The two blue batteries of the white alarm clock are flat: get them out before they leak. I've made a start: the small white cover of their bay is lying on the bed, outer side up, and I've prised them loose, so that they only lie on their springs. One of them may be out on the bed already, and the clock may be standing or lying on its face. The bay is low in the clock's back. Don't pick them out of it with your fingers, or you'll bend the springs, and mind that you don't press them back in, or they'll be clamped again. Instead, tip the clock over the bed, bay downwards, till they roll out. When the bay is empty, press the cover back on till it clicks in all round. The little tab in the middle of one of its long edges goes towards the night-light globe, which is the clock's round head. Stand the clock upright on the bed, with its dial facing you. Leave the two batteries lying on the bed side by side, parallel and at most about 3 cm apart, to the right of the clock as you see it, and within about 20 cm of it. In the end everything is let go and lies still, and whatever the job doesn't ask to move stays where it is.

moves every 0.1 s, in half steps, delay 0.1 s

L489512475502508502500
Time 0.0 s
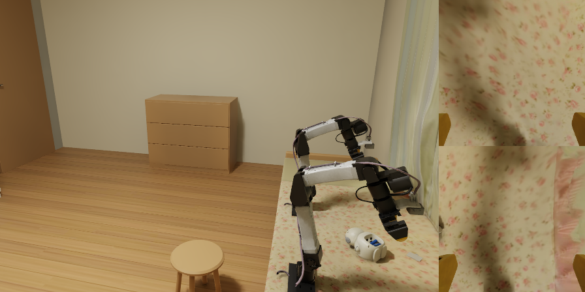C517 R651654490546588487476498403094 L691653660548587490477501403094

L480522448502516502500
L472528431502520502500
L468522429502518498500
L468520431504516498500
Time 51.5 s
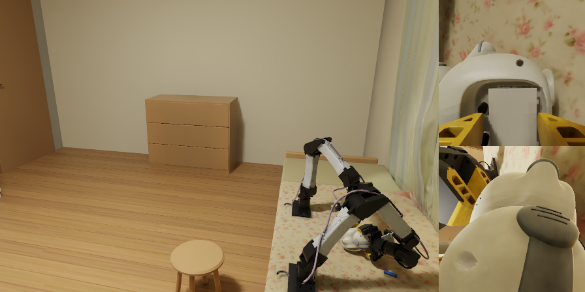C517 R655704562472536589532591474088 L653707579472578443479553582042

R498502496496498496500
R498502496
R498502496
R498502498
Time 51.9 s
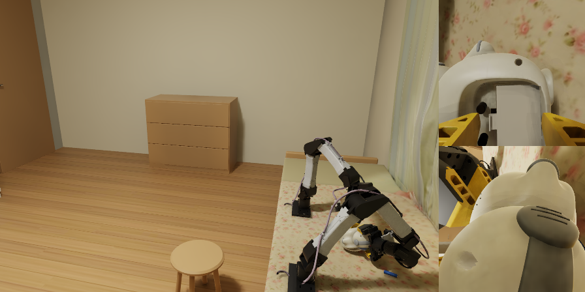C517 R655704562471536589533591474088 L653707579472578443479552582047

hold
L502498500500498500460
L502498500500498500460
R498504498 L500498502500498500475
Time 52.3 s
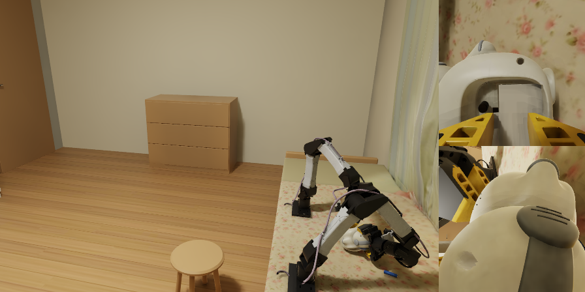C517 R655704562471537588534590473088 L653706578473577442479555581015

R498504498 L497510512508498501493
R498504498 L498510514508498501500
R498504498 L500510514508498501500
R498504498 L500510514508498501500
R498502498 L499514512508498501497
R498502498 L499518510508498501497
R498504498 L501524510510496501497
L501530512512496501497
L502536516514496500497
L502540518516496498497
L502542518516494498497
L504546522518494498497
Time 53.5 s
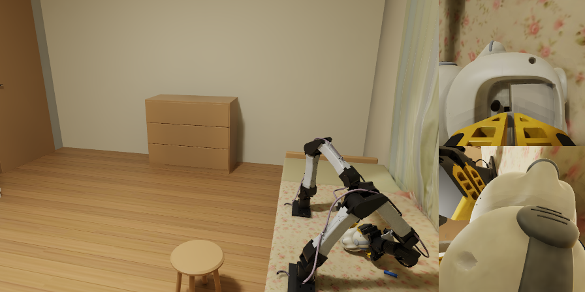C517 R655704562471537588535590473088 L653705577472575440480556580004

L505552524522494497497
L505552524522494497497
L505552524520494498497
L505550524520494498497
L505550524520494498497
L505550524520494498497
L505550524520494498497
L505550524520494498497
L505550524520494498497
L505550524520494498497
L505550524520494498497
L503550524520494498497
L505550524520494498497
L503550524520494498497
L505550524520494498497
L505550524520494498497
L503550524520494498497
L500500500500500500497
hold
L502504502
L502504502
L501496506502500500514
L499490510
L501482524512496501496
L506474532518494502489
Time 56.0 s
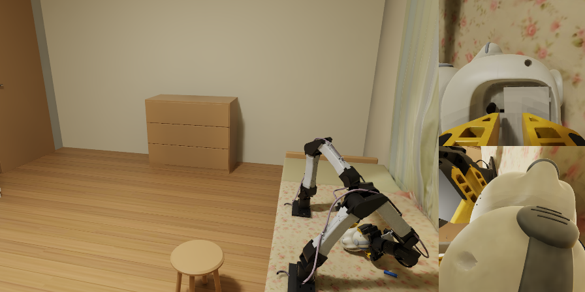C517 R655704562472537588534590473088 L652706579471577443479553582011

L516476518516494496494
L526480497507496491500
L523496493503496492500
L517506492
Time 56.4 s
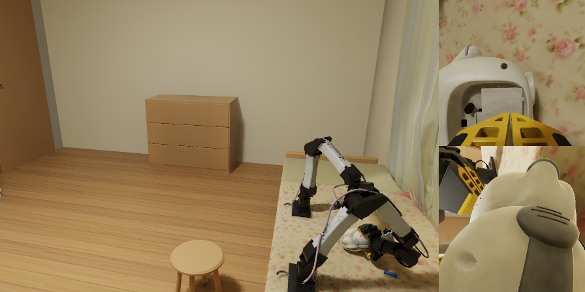C517 R655704562472537588533590473088 L651706583469581451477544587000

L515508490
L513508490
L510506497
L506504501
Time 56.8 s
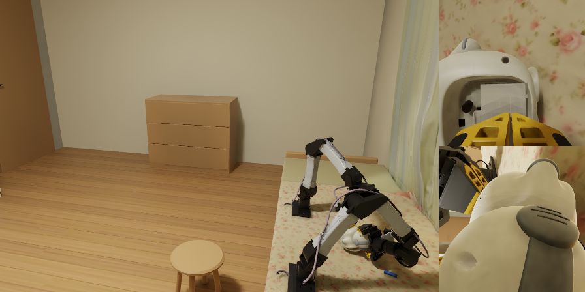C517 R655704562472537588533590473088 L652708582471582451477544587000

L506502501
L506494499500498498500
L506488495496500498500
L506488495
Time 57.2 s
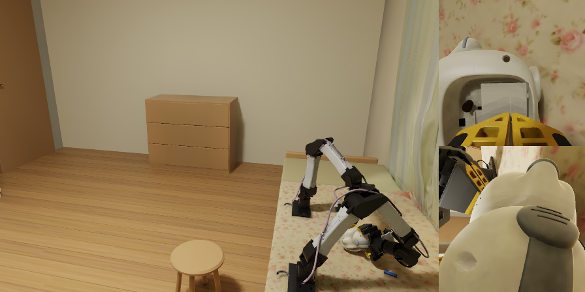C517 R655704562472537588534590473088 L653708582471582451477544587000

L506488495
L504488496
L504488496
L504488496
L506488495
L506488495
L504488496
L504488496
L504488496
L504488496
L504488496
L502488496
L503488494
L503488492
L503490492
L505494489
L507498491500498496500
L509504493
L511508495502498496500
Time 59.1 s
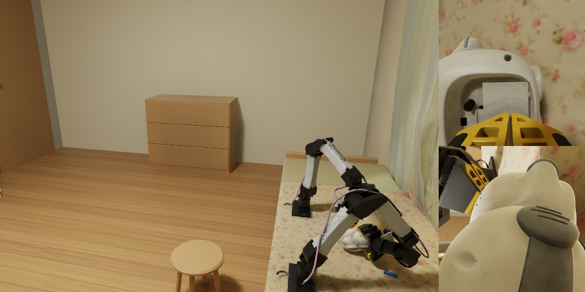C517 R655704562472537588534590473088 L653708581471582450478545586000

L514514496506496495500
L514520500507496493500
L516520500507496493500
L514518500507496493500
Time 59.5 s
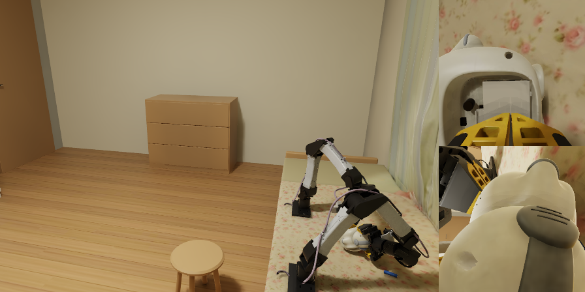C517 R655704562472537588534590473088 L653709581472582450478545586000

L514518500507496493500
L514516502507496493500
L514518502507496493500
L514518502507496493500
L514518502507496493500
L514518502507496493500
L514518502507496493500
L512516503506496495500
L512514503506496495500
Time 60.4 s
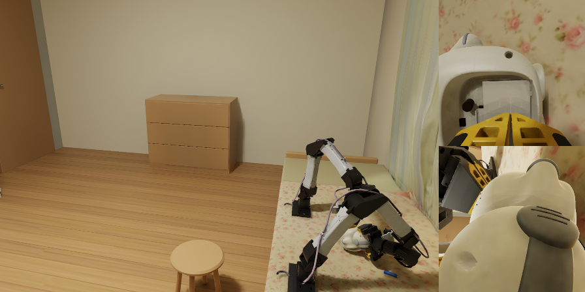C517 R655704562472537588534590473088 L654709581472582450478545587000

L509508505504496498500
L506506503
L504506504
L504506504
L504506504
L504506504
L504506504
L504506504
L504506504
L504506504
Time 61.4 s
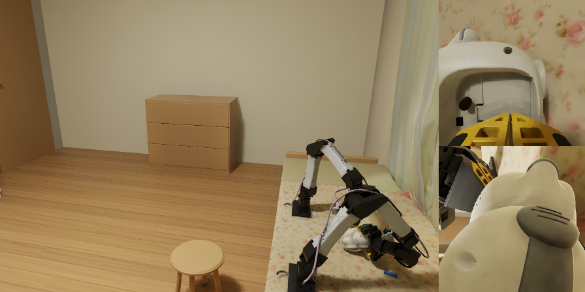C517 R655704562472537589534590473088 L654710580473583451478545587000

L502506504
L502506502
R502492502502500500490 L501484506
R502486504 L499464508500500498500
R504482504504502500490 L495430513496500498500
R505478506506504499490 L487396510486502502500
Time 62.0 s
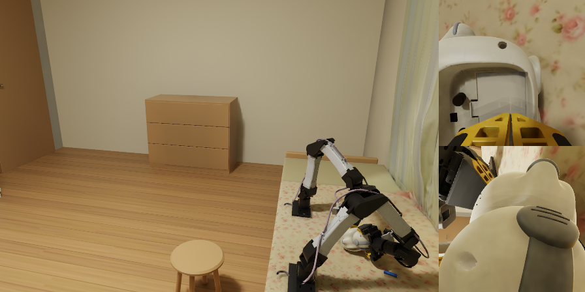C517 R655704561472537588534590473088 L655710582475585454477541588000

R505480506506504501490 L484364500476504501500
R505480506506504501490 L485350496472506501500
R505466506506504501490 L493370495476504503514
R505452506506504501490 L499392494482504502509
